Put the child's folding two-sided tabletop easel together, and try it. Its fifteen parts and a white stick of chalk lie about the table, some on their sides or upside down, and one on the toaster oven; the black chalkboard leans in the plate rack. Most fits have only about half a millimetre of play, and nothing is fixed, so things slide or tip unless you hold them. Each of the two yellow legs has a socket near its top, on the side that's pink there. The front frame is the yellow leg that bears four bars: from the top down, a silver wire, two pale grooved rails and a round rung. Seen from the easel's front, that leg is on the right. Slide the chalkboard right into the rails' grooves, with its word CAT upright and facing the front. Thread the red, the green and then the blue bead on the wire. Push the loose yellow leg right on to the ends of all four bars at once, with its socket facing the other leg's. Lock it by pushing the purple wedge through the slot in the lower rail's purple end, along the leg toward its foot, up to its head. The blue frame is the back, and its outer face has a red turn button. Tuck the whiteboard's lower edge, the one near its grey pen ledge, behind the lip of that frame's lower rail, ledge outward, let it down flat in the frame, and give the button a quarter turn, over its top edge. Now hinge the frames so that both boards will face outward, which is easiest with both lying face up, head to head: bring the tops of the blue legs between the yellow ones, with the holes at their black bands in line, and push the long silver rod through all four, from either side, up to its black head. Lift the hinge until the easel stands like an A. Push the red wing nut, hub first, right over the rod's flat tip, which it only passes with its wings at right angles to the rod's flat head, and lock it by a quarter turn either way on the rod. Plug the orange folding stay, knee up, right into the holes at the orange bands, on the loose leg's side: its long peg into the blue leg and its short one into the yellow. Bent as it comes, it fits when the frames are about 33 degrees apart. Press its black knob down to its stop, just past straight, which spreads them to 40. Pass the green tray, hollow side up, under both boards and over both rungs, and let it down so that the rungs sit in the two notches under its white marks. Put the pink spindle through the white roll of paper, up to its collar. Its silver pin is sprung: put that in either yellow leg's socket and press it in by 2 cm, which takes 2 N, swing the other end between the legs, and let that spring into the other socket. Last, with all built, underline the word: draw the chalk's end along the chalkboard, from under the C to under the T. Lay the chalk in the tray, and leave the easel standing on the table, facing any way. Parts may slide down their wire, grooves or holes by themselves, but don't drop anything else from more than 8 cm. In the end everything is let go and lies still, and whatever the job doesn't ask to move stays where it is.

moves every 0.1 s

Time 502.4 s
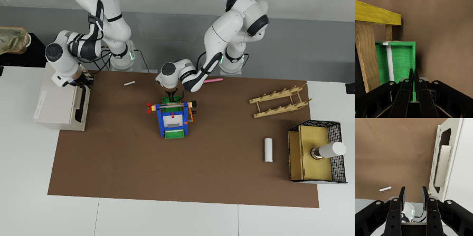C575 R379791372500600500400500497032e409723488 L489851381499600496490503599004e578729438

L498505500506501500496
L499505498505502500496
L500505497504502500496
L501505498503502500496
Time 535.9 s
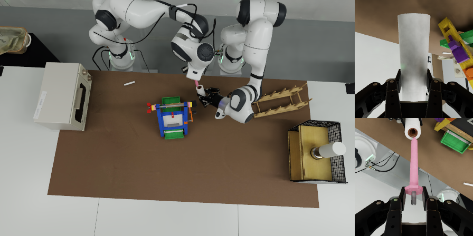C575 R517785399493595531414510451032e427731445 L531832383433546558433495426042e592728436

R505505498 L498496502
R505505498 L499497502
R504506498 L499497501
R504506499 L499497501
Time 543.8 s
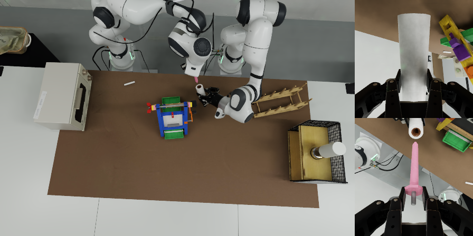C575 R518780400498595531413513452032e425729447 L531831383433545558433495426042e592728437

R501506496500499495490
R499507497500498497490
R500507497500497498490
R501508497500497498490
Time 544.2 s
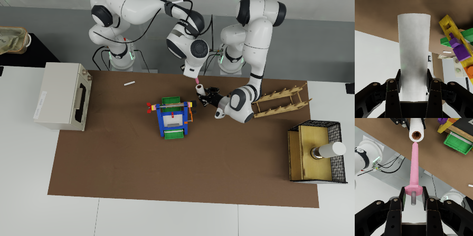C575 R518782400500595531413515453032e424728448 L531831383433545558433495426042e592728437

R501507497500496498490
R501507496500496498490
R502507496500497499490
R502507496500497499490
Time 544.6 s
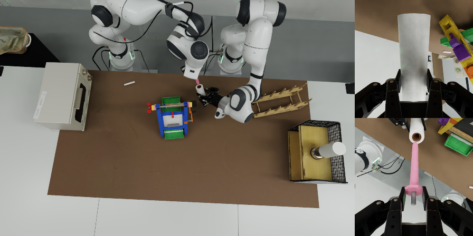C575 R518784399501595531413516453032e424728448 L531831383433545558433495426042e592728437

R502507495500497499490
R503508495500497499490
R503510494500497499490
R503509494500497499490
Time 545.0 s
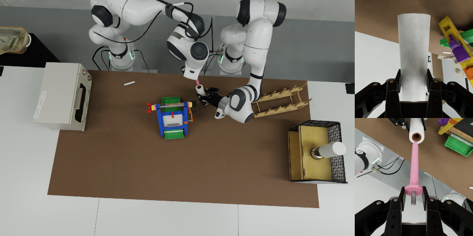C575 R518785399501595530413516453032e424728448 L531831383433546558433495426043e592728436

R503508495500496499490 L500497501
R503507495500496499490 L500497501
R503507495500496499490 L500497501
R503507495500496499490 L500497501
R503507495500496499490 L500497501
R504507495500497499490 L500497501
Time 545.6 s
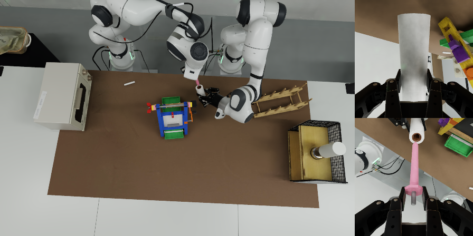C575 R518785399501595531413516452032e424728448 L531832383433546558433495426043e592728436

R504507496 L500497501
R504507496 L500497501
R504507496 L500497501
R504507496 L500497501
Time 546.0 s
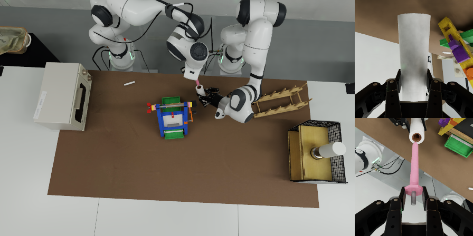C575 R518785399501595530414516452032e424728448 L531831383433546558433495426043e592728436

R504507496 L500497501
R504507496 L500497501
R503501496 L500497501
R503494496 L500497501
R504495499 L500497501
R506496501 L500498501
R504499503
R502501504
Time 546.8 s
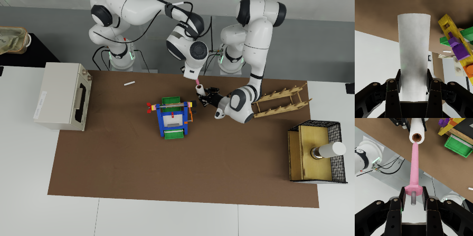C575 R518784399501595530414516451032e423728448 L531830383433545559432494427043e592728436

R499502503
R497503501
R497502498
R498501495
R501500495
R504499495
R505500498
R507501500
R505503501
R504506503
R502507501
R500509499
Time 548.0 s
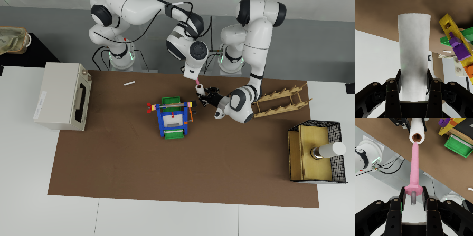C575 R518784399501595530414516451032e423728448 L531831383433545559432495427043e592728436

R499508499
R500508496
R501507493
R501506493
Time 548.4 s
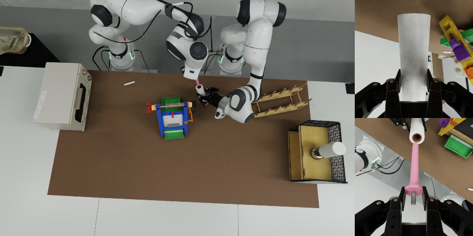C575 R518785399501595530415517451032e423728448 L531831383433545558433495426043e592728436

R503507494
R505509496
R505509496
R505509496
R505508496
R505508496
R505508496 L499498501
R504507497 L499498501
R504507497 L499498501
R504507497 L499498501
R504507497 L499498501
R504507497 L499498501
R504507497 L499498501
R504507497 L499498501
R504507497 L499498501
R504507497 L499498501
R503503498 L499498501
R501498500 L499498501
R499493502 L499498501
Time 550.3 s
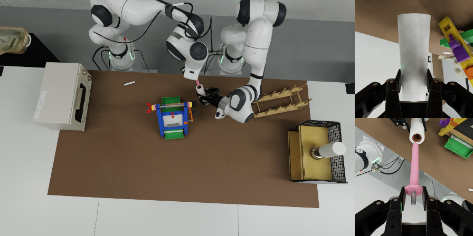C575 R518785399501595530415517451032e423728448 L531831383433546558433495426043e592728437

R498489504 L499498501
R496486505
R495483505
R495485504 L499503498
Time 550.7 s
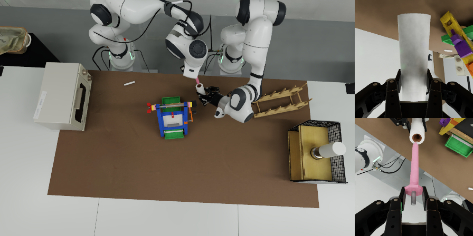C575 R518783400502595530415517451032e423728449 L531829384433545559432495427043e592727437

R496487503 L500505497
R496489503 L501507496
R496489503 L501507496
R496489503 L501507496
R496489503 L501507496
R496490503 L502507496
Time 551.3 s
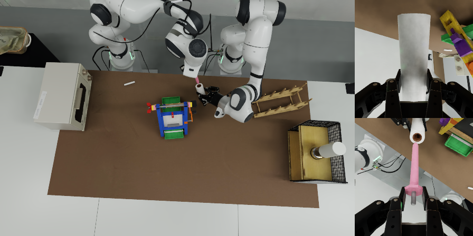C575 R517781400501595530415517450032e423728449 L531829384433545559432495427043e592727437

R497492502 L502507497
R498495502 L501505498
R499498501 L501503499
L501502500
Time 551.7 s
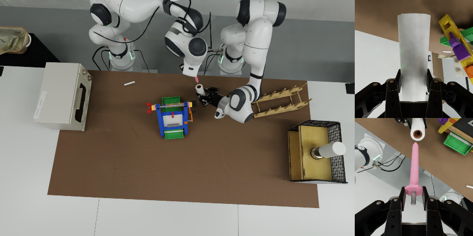C575 R517780400501595530415517450032e423728449 L531831383433545559433495426043e592728437

L501500500
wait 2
R502502498498501500490
R504504495496501501490
R505506493495501501490
R506507489493501501490
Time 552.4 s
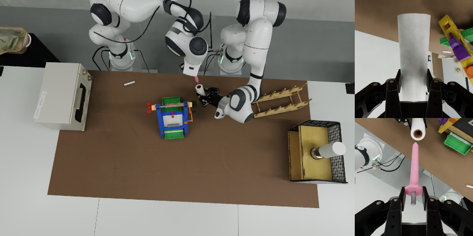C575 R517780400500595530415516450032e423728449 L531831383433545558433495426043e592728436

R506509488494501501490
R506510489495501501490
R505512489496501501490
R506513489496501500490
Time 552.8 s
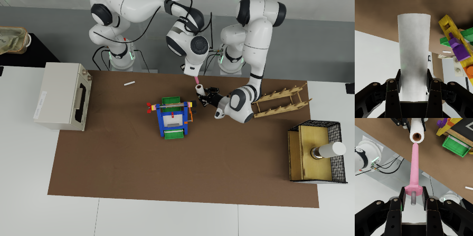C575 R518781399500596528415514450032e423728449 L531831383433545558433495426043e592728436

R506513489496501500490
R505514490497501500490
R504514491497500501490
R504514491497500501490
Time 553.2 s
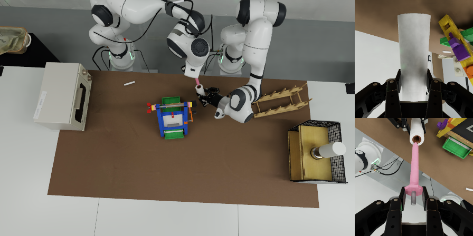C575 R518783398500596528414514450032e424728449 L531831383433545558433495426043e592728436

R505514491496500500490
R505514491496500500490
R504514491496500500490
R505515490497500500490
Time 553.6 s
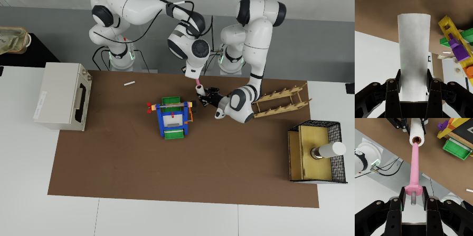C575 R519784398500596527414514450032e424728448 L531831383433546558433495426043e592728437

R504514491497500500490
R504514491497500500490
R504514491497500501490 L499499502
R504514491497500501490 L499499502
R504514491497500500490 L499499502
R504513491497500500490 L499498502
R503513491497500500490 L499498502
R503511491497500501490 L498497503
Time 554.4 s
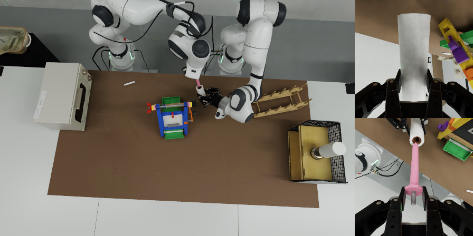C575 R520785398500596527414514450032e424728448 L532832383433547558433495426043e592728437

R503511491 L498496503
R502511491 L498496502
R502511491 L498496502
R502510491 L498496502
R502510491 L498496502
R502511491 L498496502
R502510491 L498496502
R502510490 L498496502
R502511490 L498496501
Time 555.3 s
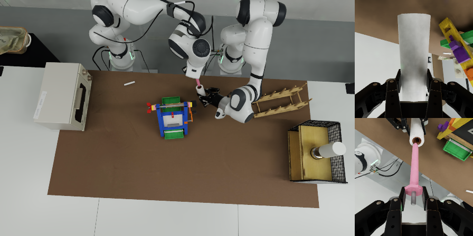C575 R520785398500596527415514450032e424728448 L532832383433546558433495426043e592728437

R500501491 L498496501
R498492492 L498496501
R499494495 L498497500
R500497497 L499499497
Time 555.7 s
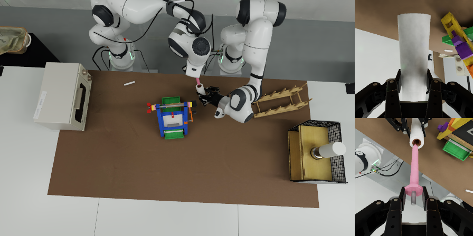C575 R520783398500597526415514449032e424728448 L531830384433544560432495427043e592728437

R499502499 L500502496
R497504501 L500503496
R494505499 L500504496
R492505497 L500504496
R492504495 L500504496
R493503492 L500504496
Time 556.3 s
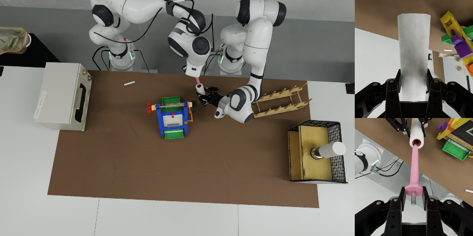C575 R520782398500597526415514450032e424728449 L531830384433544559432495427043e592728437

R496502492 L501504497
R499501493 L501504498
R502502497 L502505499
R504503500 L502504499
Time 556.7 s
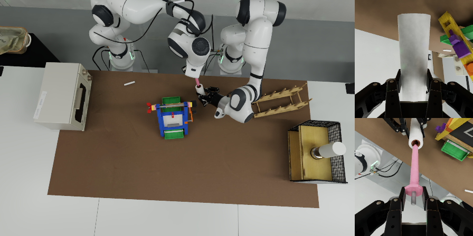C575 R519783397500597525414513450032e424728448 L530830383432544559432494427043e592727437

R502506502 L502504499
R501509503 L502504500
R499510501 L502503500
R497512499 L502503501
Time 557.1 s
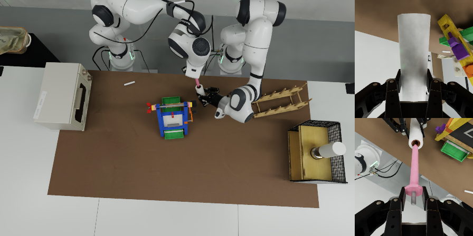C575 R519784397500597525414513450032e424728448 L531831383432545558433494426043e592727437

R497510499 L502501501
R497509497
R498508494 L501498502
R498508493 L501498502
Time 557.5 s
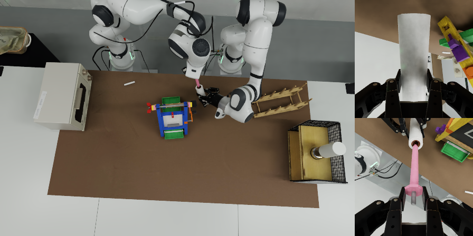C575 R520785396500597525414513450032e424728448 L531831383432546558433495426043e592727437

R500510495 L501498502
R502509498
R501505500
R499502501
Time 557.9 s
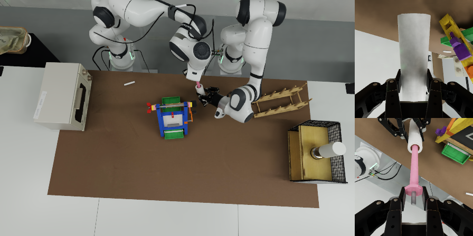C575 R521788395500597525414513451032e425729447 L531831384433545559433495426043e592727437

R498500501
R498499502
R498499502
R498499502
R498499502
R498499502
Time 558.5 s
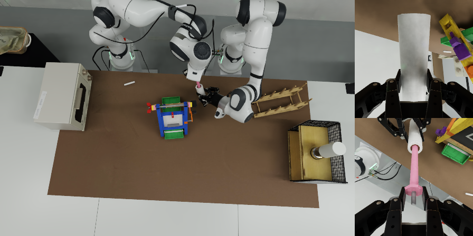C575 R521788395500597525414513450032e425729447 L531831384433545559432495426043e592727437

R497499501
R497499501
R497499501
R497499501
R497499501
R497499501
R500508498
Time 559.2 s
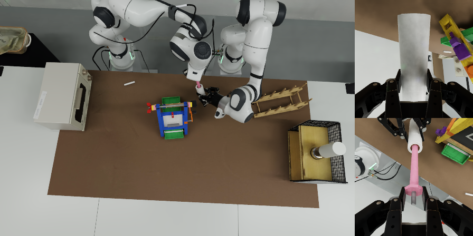C575 R521788395500597524414512450032e425729447 L531831384433545559432495427043e592728437

R504517494
R507525491
R509533488
R510539485 L497498500
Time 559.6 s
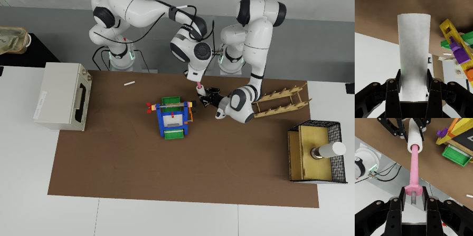C575 R522790395500597524414513450032e425729447 L532832383434547558432496426043e592728436

R512545483 L495495502
R514550481 L494491503
R517555479 L493488504501500503490
R519561477 L493485505501501503490
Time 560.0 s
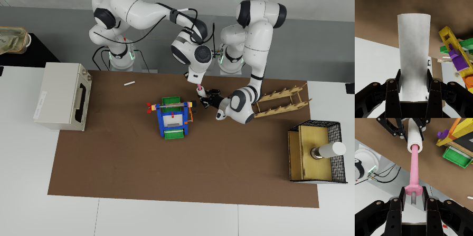C575 R522793394500597524414513451032e426730446 L533835382434548557433496426043e593728435

R521566475 L492483506501501504490
R520563476 L491480507502501504490
R519562477 L489477509502502505490
R520564476500500500490 L487474510502502506490
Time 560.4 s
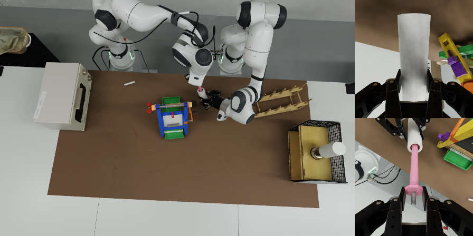C575 R523796393500597525414513450032e427731445 L535838381434550556434497425043e593729434

R521566476 L486472511502502506490
R520565476 L486471511503502506490
R520564477 L485470512503503506490
R520566476 L484469513503503506490
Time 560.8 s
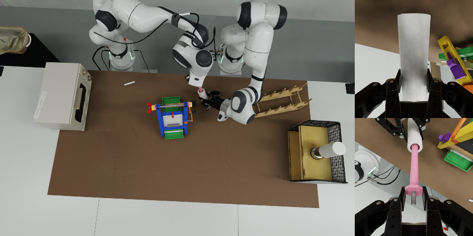C575 R524797392501597525414513451032e427731444 L535839380434550555434497425043e593729433

R520565476 L483468513503503506490
R519564476 L483467513503503506490
R520566476 L483466514503503507490
R520565476 L483466514503503507490
R520565476 L482466514503503507490
R520565476 L482465514503503507490
R520565476 L482465514503503507490
R520564476 L482465514503503507490
R520564476 L482465514503503507490
R520564476 L482465515504503507490
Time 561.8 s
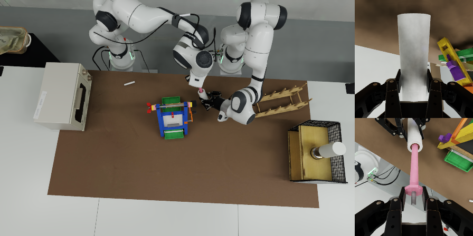C575 R524798392500597525414513451032e427731444 L536840380434551555435497424043e593729433

R519564476 L482464515504503507490
R519564476 L482464515504503507490
R519564476 L482464515504503507490
R519563476 L482464515504503507490
R519563476 L482464515504503507490
R519563476 L482464515504503507490
R500500500 L482464515504503507490
L482464515504503507490
R499498501 L482466514503503507490
R502507497 L487475511501502504490
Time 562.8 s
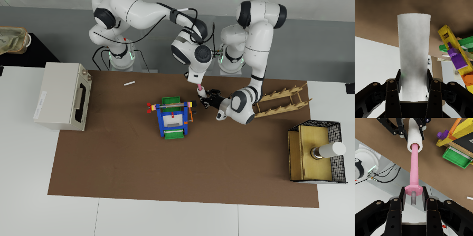C575 R522793394500597524414513450032e426730446 L533834381433547557433495426043e593728434

R506517494 L491485508
R509524491 L494493506
R510528490 L496497505
R511529490 L496499505
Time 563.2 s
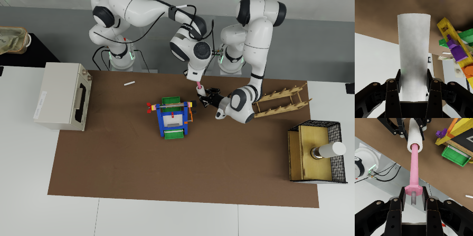C575 R521790395500597523415512449032e425729448 L532831382433547558432494427043e592728437

R511529490 L496499505
R511529490 L496499505
R511529490 L496499505
R511529490 L496499504
R511529489 L497499504
R511529489 L497499504
R510528491 L497499504
R509528492 L497499504
R509528493500502499490 L497499504
R508528494 L497499504
R508528494 L497499503
R508528495499502499490 L498499502
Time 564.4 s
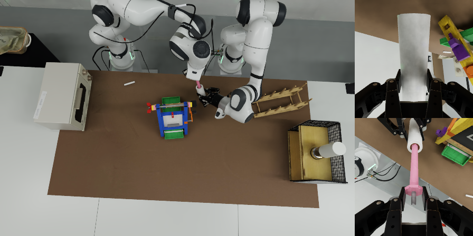C575 R520790396500597523415512449032e424728449 L531831383433546558432494427043e592728437

R508528494498502498490
R508528495498502498490
R508527494499502498490
R509526493
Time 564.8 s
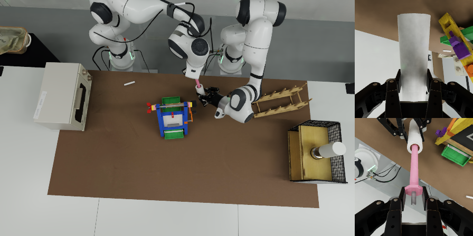C575 R520790397501598521415512449032e422727451 L531830384432544559432494426043e592728437

R509525492 L501502499
R509525492 L502503499
R509524492 L502503499
R509524492 L502503499
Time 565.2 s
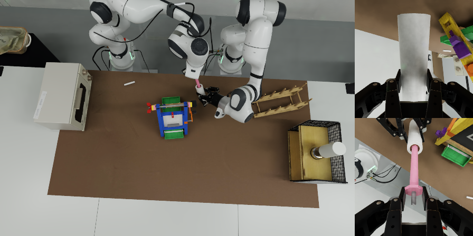C575 R520791397502598520414512450032e422727451 L531830384432545559433495426043e592727437

R509523492 L502503499
R509523492 L502503499
R509522492 L502503499
R509522492 L502503499
R509522492 L502503499
R509521492 L502503499
R509521492 L501503499
R509520492 L501503499
R509520492 L501503499
R509520492 L501502499
R509519492 L501502499
R509519492 L501502499
R509518492 L501502499
R509518492 L501502499
R509518492
R509518492
R509518492
R509517492
R509517492
R509517492
R509516492
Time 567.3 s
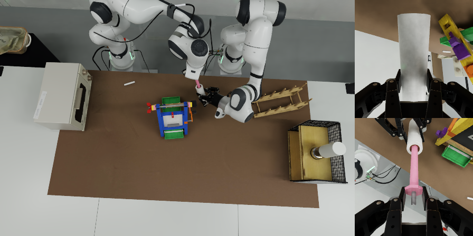C575 R520793397502598520414512450032e422727451 L531830383432545558433495426043e592727437

R509516492
R509516492
R508515493
R508514493
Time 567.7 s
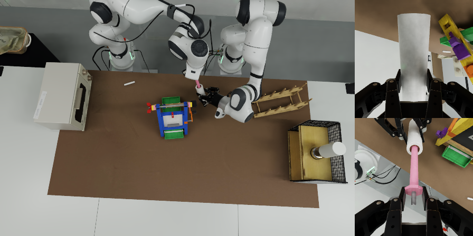C575 R520793397502598520414512450032e422727451 L531830383432545558433495426043e592727437

R508514493
R508512493
R507511493
R507511493
R507511493
R507511493
R507511493
R507510493
R507510493 L499498501
R507510494 L499498501
R508511492 L499498501
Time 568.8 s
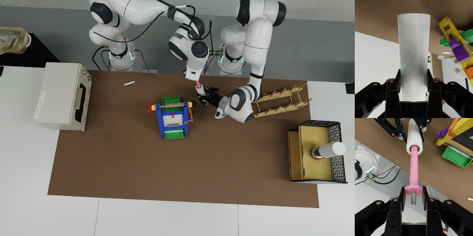C575 R521794396502598521414512450032e423727451 L531831383433546558433495426043e592727437

R509513491 L499498501
R510515490 L499498501
R510516489 L499498501
R511519488 L499498501
R512521487 L500498501
R513523486 L500497501
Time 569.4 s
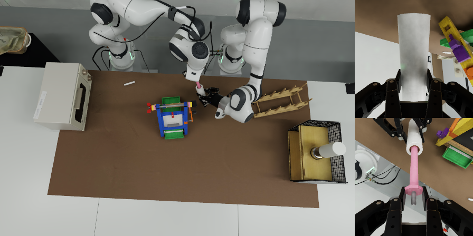C575 R521795396502598521414512450032e423727450 L531831383433546558433495426043e592728437

R514525485 L499497500
R514526485 L499497501
R512522486 L500502498
R510515489 L501504498
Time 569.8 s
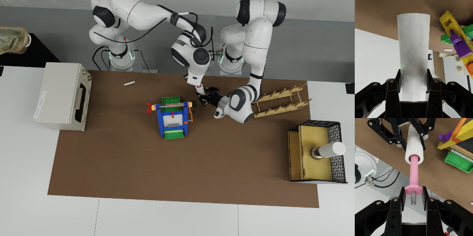C575 R523802394502598522414513451032e425729448 L530830384433544560432494427042e592728437

R509511490 L502505498
R508509491 L502505498
R508507492 L502505498
R507505493 L502505498
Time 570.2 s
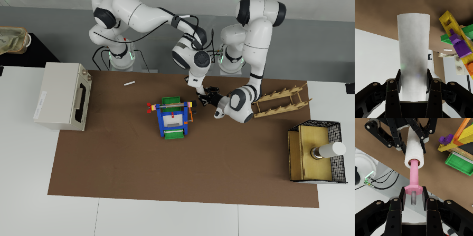C575 R524804393502597522414513451032e426730446 L530830384433544559432494427042e592728437

R506503493 L502505498
R505500494 L502505498
R505499495 L502505498
R505498496 L502504499
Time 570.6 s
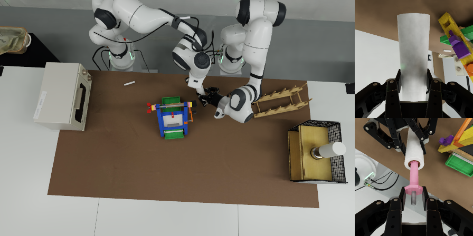C575 R524806392502597522414513451032e426730446 L531830383433545559432494427042e592728437

R505497496 L502503500
R504497497 L501503500
R503496497 L501502500
R503496497
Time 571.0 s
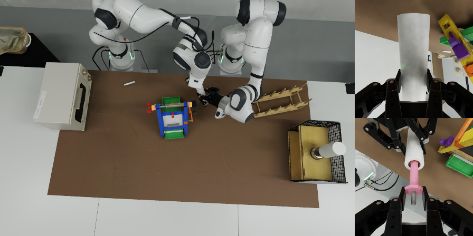C575 R525806392502598522414513451032e427730446 L531830383432545558433494426042e592727437

R503496497
R502496497 L499502501
R502496498 L499502501
R501496498 L498502502
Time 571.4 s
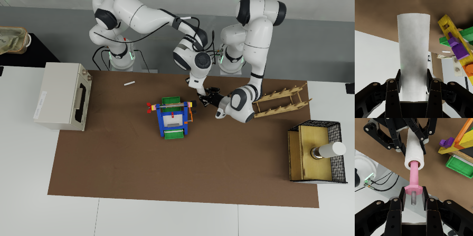C575 R525806392502598521414513451032e427730446 L532830383432545558433494426042e592727437

R501496498 L498502502
R501497499 L498502502
R501497499 L498502502
R500497500 L498502502
R500497500 L498502502
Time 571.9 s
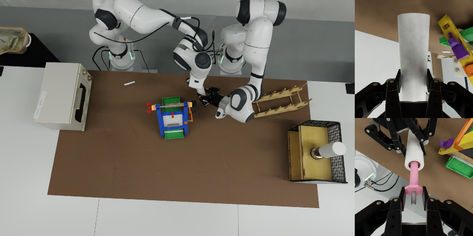C575 R525806391502598521414513451032e427730446 L531830383432545558433495426042e592727437

R500498500 L498502502
R500498500 L498502501
L499502501
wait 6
L501502499
L501502499
R502505499 L501502499
R503510497 L501502499
R505516495 L501502499
